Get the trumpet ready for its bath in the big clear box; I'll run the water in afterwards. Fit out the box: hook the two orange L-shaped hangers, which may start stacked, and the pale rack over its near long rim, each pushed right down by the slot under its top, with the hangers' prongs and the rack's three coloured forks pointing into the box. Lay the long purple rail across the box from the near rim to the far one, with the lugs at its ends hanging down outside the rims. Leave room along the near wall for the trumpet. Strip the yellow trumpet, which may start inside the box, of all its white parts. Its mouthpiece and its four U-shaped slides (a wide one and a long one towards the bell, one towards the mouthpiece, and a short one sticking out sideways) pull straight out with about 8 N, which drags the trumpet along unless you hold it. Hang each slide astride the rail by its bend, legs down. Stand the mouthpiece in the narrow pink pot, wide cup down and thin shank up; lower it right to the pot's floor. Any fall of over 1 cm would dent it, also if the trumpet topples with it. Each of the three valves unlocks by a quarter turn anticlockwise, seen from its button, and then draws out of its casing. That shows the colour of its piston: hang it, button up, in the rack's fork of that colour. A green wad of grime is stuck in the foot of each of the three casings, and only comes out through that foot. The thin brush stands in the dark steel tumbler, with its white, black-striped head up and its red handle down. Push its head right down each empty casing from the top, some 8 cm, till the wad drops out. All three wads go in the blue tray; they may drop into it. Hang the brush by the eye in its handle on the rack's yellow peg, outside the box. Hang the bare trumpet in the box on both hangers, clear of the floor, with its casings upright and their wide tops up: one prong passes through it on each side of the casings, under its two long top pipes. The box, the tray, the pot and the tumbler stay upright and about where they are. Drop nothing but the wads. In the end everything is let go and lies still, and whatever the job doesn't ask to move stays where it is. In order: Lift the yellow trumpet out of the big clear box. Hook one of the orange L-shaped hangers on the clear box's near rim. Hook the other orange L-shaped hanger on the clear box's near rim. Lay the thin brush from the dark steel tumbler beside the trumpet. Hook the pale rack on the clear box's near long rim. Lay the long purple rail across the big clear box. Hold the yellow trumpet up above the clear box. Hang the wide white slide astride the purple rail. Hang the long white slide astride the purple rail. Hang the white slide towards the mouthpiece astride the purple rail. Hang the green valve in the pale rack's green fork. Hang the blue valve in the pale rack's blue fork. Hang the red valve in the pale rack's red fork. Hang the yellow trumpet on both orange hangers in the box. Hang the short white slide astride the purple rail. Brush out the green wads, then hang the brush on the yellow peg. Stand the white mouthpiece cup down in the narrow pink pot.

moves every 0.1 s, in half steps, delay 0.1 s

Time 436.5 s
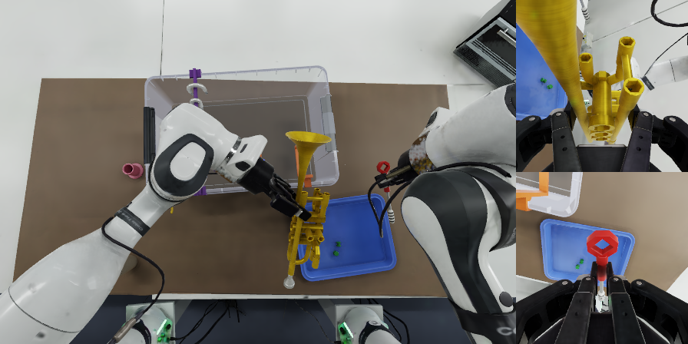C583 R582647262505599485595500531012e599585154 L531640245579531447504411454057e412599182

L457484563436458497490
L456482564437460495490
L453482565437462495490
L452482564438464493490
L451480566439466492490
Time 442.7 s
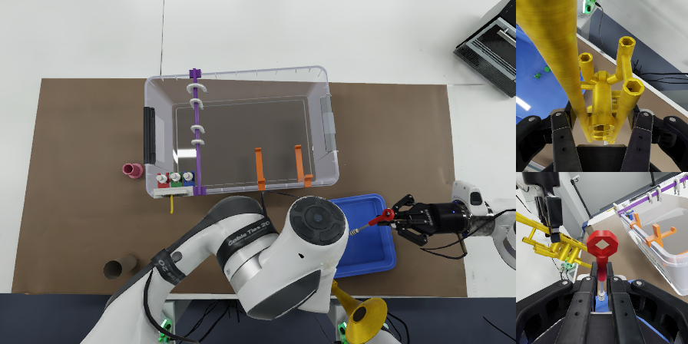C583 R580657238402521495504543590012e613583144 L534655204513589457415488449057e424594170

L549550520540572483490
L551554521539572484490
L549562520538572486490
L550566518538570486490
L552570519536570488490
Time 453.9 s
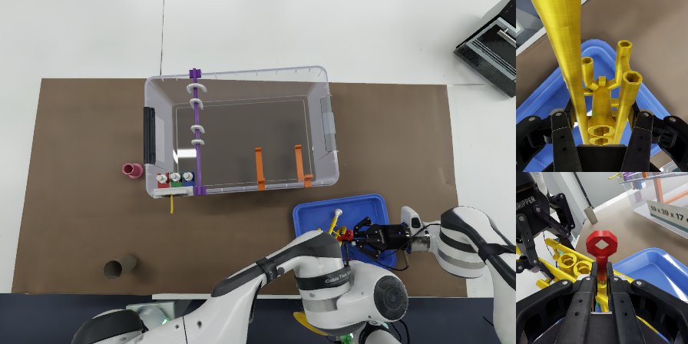C583 R569693222402519494503544590012e609585157 L552695201494599491418500558057e443609176

hold
R510476511
R518452524
R526430533
R531414537
R536406537 L502500494
R538404537 L502500494
R539406535 L502500494
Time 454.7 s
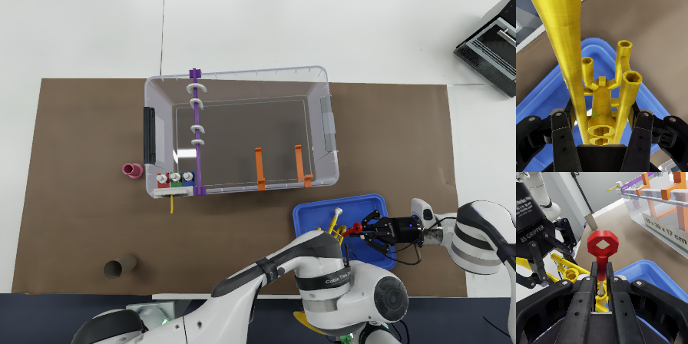C583 R572682228402518494502544590012e610585154 L552695202493599492418499558057e443608176

R537414531 L502500494
R531428525 L502500494
R525440513 L500502496
R518452502 L498502503
R515460495 L497502505
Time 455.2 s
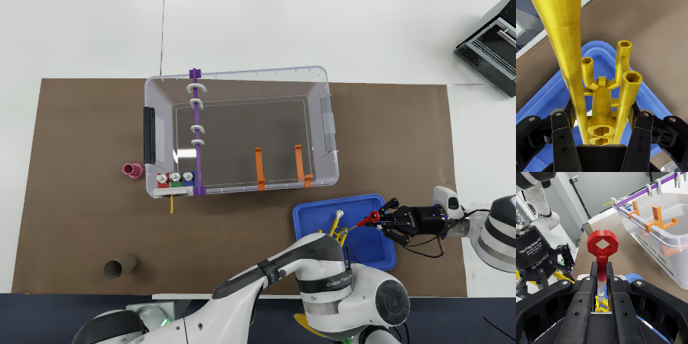C583 R578669236402519496504542590012e611584150 L553695200494599491419500558057e443608176

R513466491 L497502508
R512468489 L497502508
R510472488 L498502506
R509472487
R509474487
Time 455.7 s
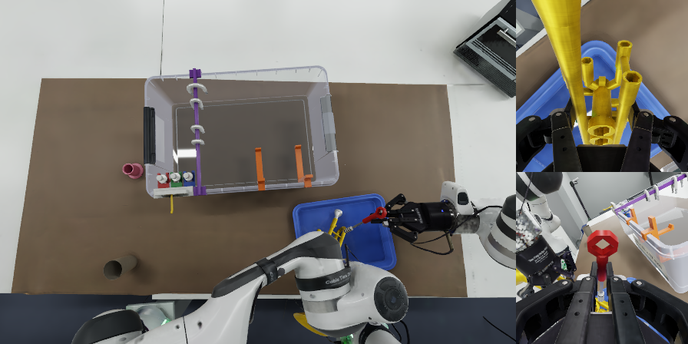C583 R580665239402518496504542590012e611584150 L552695201493599491418500558057e443608176

R509474487
R508478484
R506484480
R504488479
R502490478
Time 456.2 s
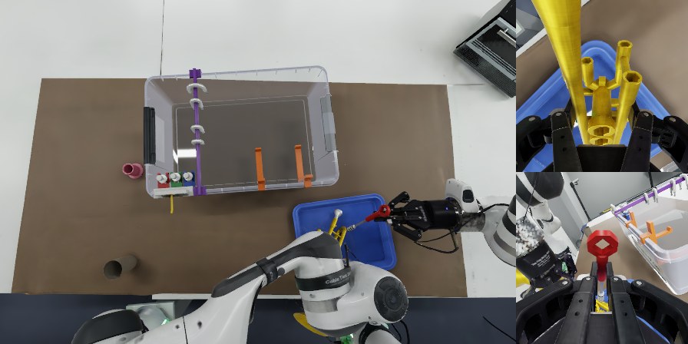C583 R581662240402519496504542591012e612584150 L552695201494599491418500558057e443608176

R502490478
R502490478
R501490479
R500492486
R497496491
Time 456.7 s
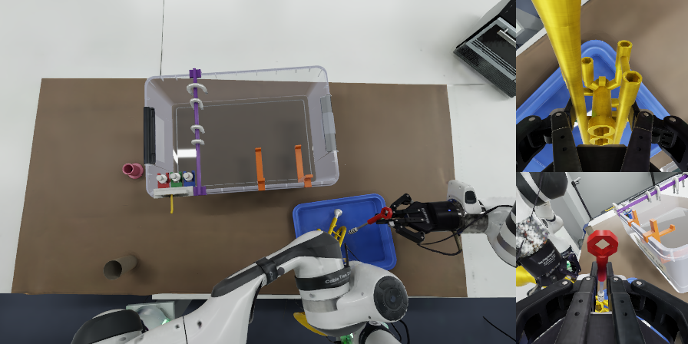C583 R582661238402519494503544590012e612584149 L552695201494599491418500558057e443608176

R494502494
R496506495
R497508498
R500506500
R501504503
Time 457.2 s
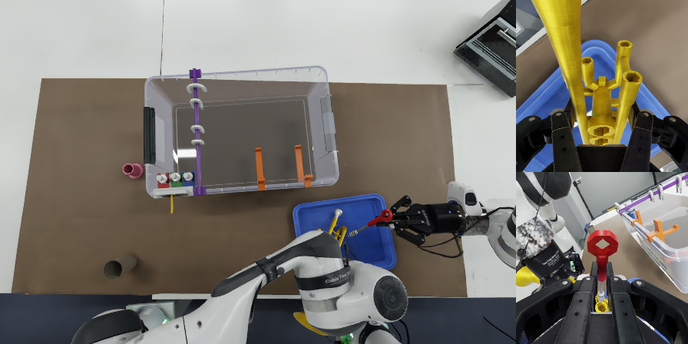C583 R581661237402519494503544590012e612584148 L552695201494599491418500558057e443608176

R502502504
R501502506
R500502504
R500502504
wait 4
R497492512494508494490 L486454507491480503490
R496484524488514485490 L472408518481460507490
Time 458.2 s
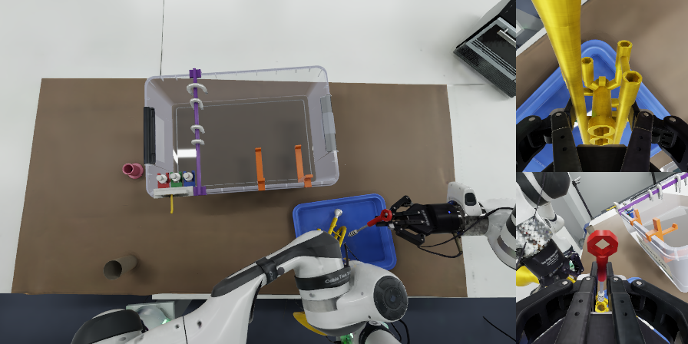C583 R581661237402520494504544590012e612583147 L552695201494599490418501558057e443609176

R492476531480520480490 L457372530474442512490
R488468530475522477490 L451354540473432516490
R487468525473522475490 L449356539472430518490
R487474520473520475490 L452366531472430518490
R485480516471520474490 L458382525471430519490
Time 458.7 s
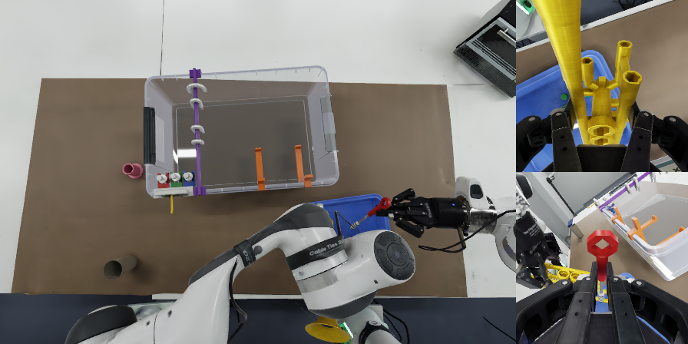C583 R580658245406533503521552583012e613583140 L545673206493595470404502528057e441609178

R485488516471520474490 L464394522468430520490
R482492517471522474490 L468406524465430521490
R482496517471522474490 L474414526463430521490
R482498517470522473490 L476424530460430522490
R482500517470522473490 L477430533457430522490
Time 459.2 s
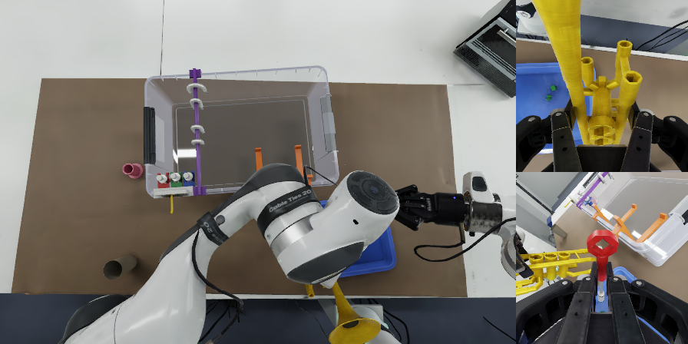C583 R578656250413549510541558570012e612582132 L537653211500587450401493488057e440612183

R484500518470522473490 L478436534457432522490
R484500521470522473490 L477440535454432523490
R483500522470522473490 L478444538453434525490
R483502522470522473490 L475448539450436525490
R483504522471524472490 L474454545448438526490
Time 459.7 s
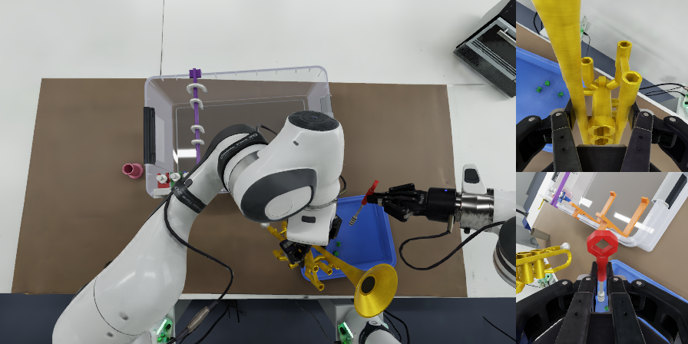C583 R574656253425565512561560552012e611582129 L533642218516571432415474454057e437618191

R485506524471524472490 L472458546445438526490
R484508525469524471490 L469466552442440527490
R484510525468524472490 L469472556438442526490
R485512531468524472490 L466478564436442525490
R486518536466524471490 L464480570432444525490
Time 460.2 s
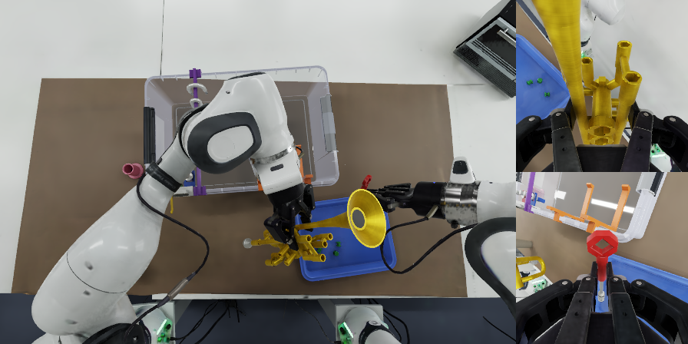C583 R570655255440579511577554533012e608582130 L527635230535549420439448441057e427620198

R486522541466526468490 L456482579428446523490
R483526544465526470490 L449482586424448522490
R482524543463524469490 L435480596420452517490
R486524541463524469490 L423476605416456515490
R487520542461524468490 L400466614414460511490
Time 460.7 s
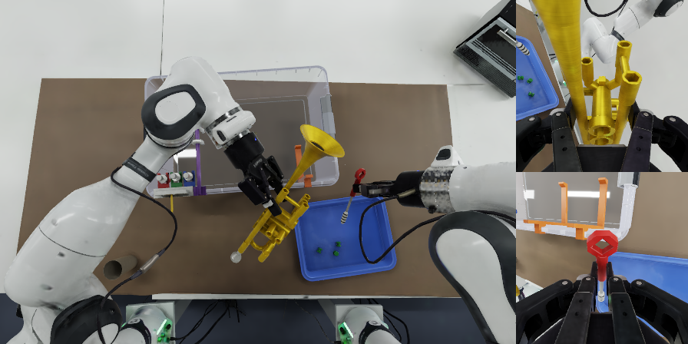C583 R567656259457590506590542511012e604582136 L516631248558519421461421453057e414621203

R486518543461526468490 L380458623412464507490
R453526529475522472490 L354440623413472501490e399532523
R420534517490520475490 L336426618415480495490e399536520
R364550479514512478490 L379438574435492494490
R319558448536508481490 L431454537456500495490
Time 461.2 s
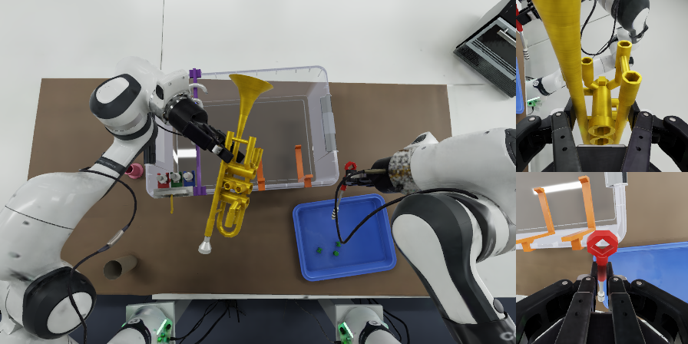C583 R559658264473596500596527494012e600583144 L489624273575485435468406485057e398626208

R298566410549504484490 L485474505472506499490
R300566378553502484490 L516478489480508501490
R315562366555500485490 L523480486483508504490
R326558371554500487490 L518482490483506504490
R336558389553500489490 L513486494483504504490
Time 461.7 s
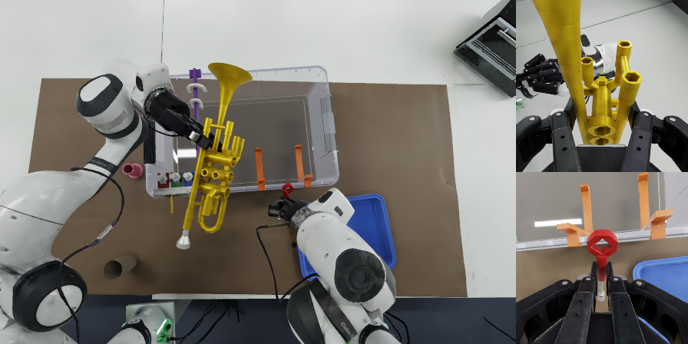C583 R518667249484593533598518500012e596582134 L483621277575477438466406493057e393628209

R340556409549502491490 L509486497483504504490
R393542448532502495490 L509490497486504503490
R391540473528502497490 L507496497491502503490
R380538494531502496490 L506498499
R349544505535504497490
